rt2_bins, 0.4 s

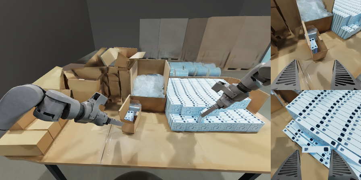R 430 -432 167, 32 23 -92, 61 -80 0, 103. L 331 156 190, 56 -37 -74, -55 -83 0, 118. Base. Camera -119 24 649, 86 2 -51, 2 -100 0

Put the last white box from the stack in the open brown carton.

0 129 128 127 129 128 128 61 128 128 128 128 128 128 3 128 128 128
